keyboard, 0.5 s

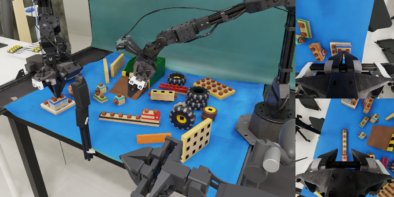R -54 414 760, -49 87 10, 19 0 98, 48. L -339 476 830, -3 100 -2, -55 -3 -83, 0. Camera 546, 0 51 86, 100 0 0

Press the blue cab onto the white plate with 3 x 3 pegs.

L> a1 f7
